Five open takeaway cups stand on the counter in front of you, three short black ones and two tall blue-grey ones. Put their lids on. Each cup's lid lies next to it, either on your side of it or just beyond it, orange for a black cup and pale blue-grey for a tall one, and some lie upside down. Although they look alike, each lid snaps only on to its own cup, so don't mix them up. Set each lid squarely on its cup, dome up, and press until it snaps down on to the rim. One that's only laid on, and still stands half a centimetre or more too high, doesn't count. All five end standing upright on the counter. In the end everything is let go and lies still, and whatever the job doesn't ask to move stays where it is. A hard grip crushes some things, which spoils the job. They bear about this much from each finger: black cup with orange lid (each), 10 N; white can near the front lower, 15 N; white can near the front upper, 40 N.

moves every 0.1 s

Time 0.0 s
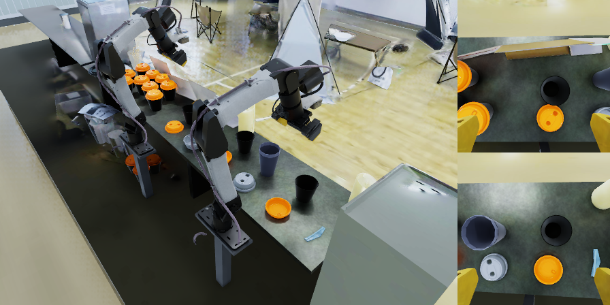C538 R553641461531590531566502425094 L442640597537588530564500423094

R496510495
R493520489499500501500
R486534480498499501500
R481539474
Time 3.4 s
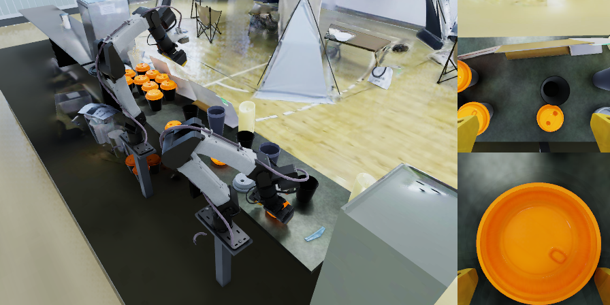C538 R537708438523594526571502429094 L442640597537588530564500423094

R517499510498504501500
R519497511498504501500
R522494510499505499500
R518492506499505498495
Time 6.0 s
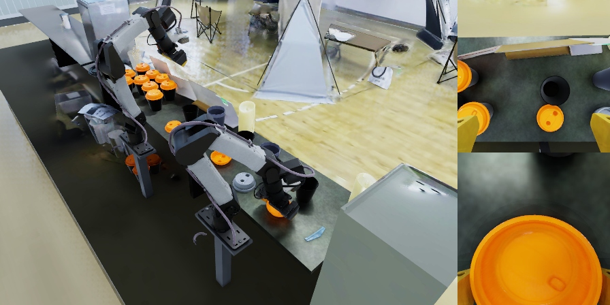C538 R542709442523595523568501427088 L442640597537588530564500423094

hold
hold
R498489502 L505501495499500496495
R497477504500498501500 L511502489497500491495
R496463517500491499500 L520503479495499483495
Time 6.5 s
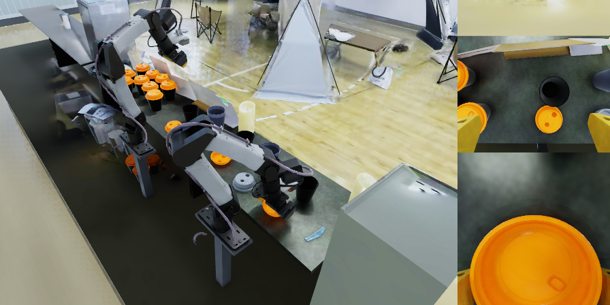C538 R538707441518596522569504428088 L443642597538587530565497424089

R501452531502484495500 L528500468492499475495
R495443543502476495500 L537500454486501468495
R489439550502473496500 L544502446480503464495
R487434555503470495500 L549505439472507463495
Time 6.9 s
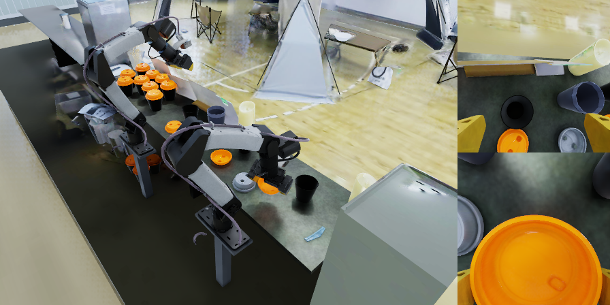C538 R533690454512596527587503450088 L455644587565573523559472424082

R485434557503469496500 L550506435466511464495
R483436557502469498500 L549507432460515468495
R481438558502468499500 L547506429457519472495
R480443559502469499500 L545506428455524479495
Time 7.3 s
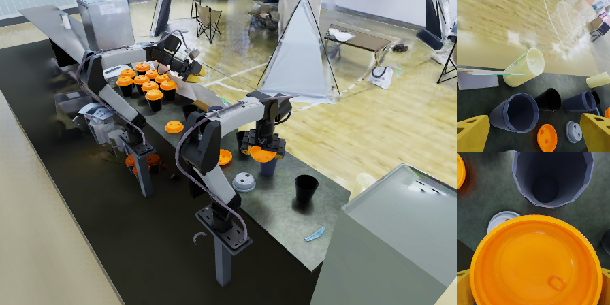C538 R527669472503595530599502484088 L473647570588546494531433433075

R479448560503469499500 L542506427455528484495
R479463555503472500500 L541509429455532491495
R480476551502475500500 L537514429456536498495
R483487539501482500500 L535515431459539505495
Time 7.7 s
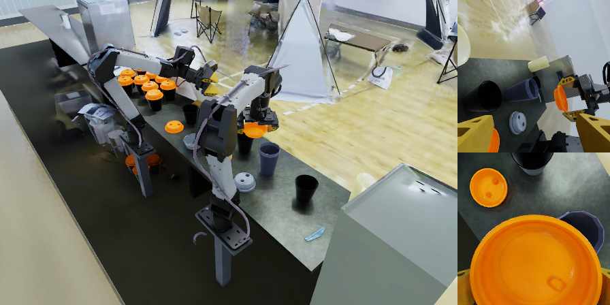C538 R520658489495595531599501514088 L491650551586520453498409458068

R487493531501486501500 L533515432462542510495
R492495518501492501500 L530513436468542513495
R495495511502495501500 L529504441474542513495
R497495508502497501500 L523497448481537512495
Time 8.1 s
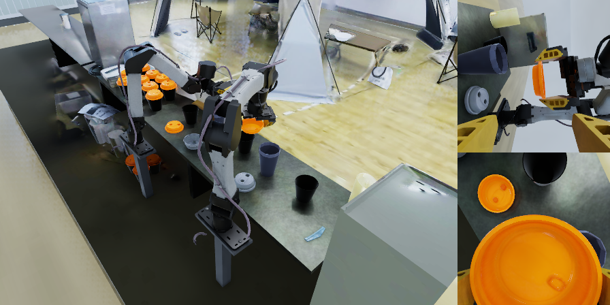C538 R518658493492595530598501522088 L505657533559506420494401489061

R497495507 L518496454486532512495
R497495507 L511495461491522509495
R498495507 L508494467495515506495
R498497506 L503494479497509503495
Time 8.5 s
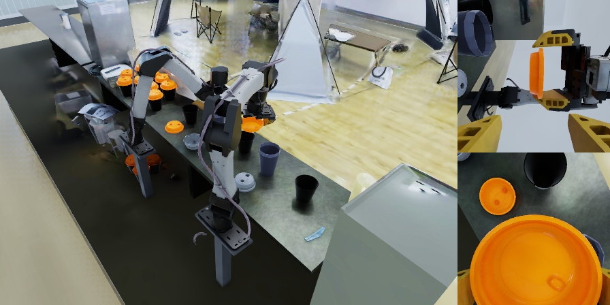C538 R518657494492595531597501523088 L510657521541502409502400499054

R498499504 L502493488499505500495
R499500502 L501494495500503499495
L501495496500503498500
L501494495500503498500
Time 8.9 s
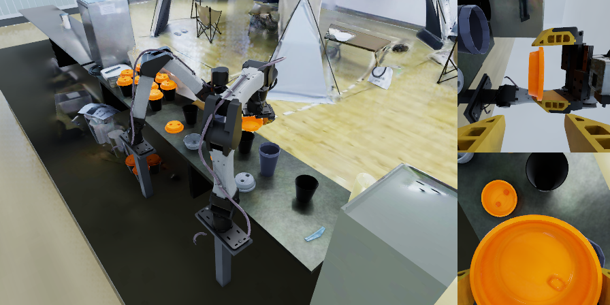C538 R518657495491594531597502524088 L510657520540501408503400500049

L501494495500503498500
L500496496501503499500
L500498497
hold
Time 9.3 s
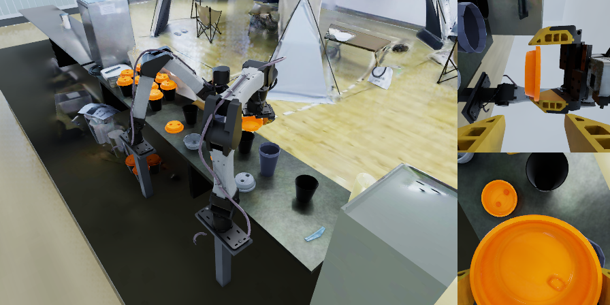C538 R518657495491594531597502524088 L510656519538501408503400500049

hold
hold
hold
hold
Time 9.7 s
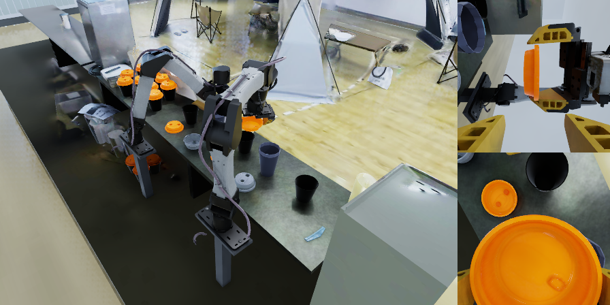C538 R518657495491594531597502524088 L510656519538501407502400499049

hold
L504500490
L508501479
L512502469499499499495
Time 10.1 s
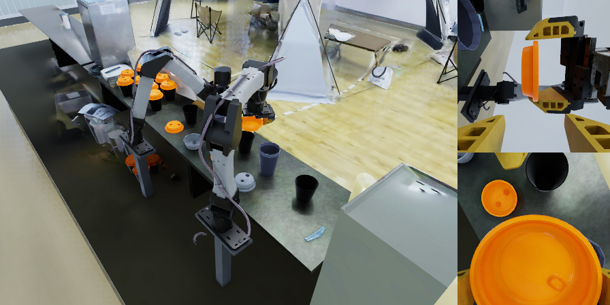C538 R518657495491594531597502524088 L510655514534501406501400499048

L516504466499497500495
L519503471499496501495
L519501476499495501495
L518500481500494501495
